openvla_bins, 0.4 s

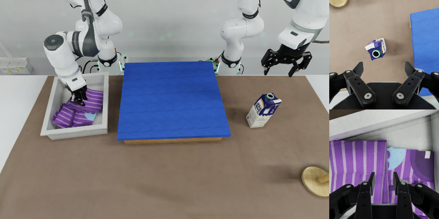R -398 -41 989, -1 58 82, -10 81 -58, 35. L 432 -133 772, 2 60 80, -99 -10 10, 88. Camera 882, 1 -58 -81

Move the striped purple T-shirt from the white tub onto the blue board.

128 144 151 128 128 128 104 128 128 128 128 128 128 255
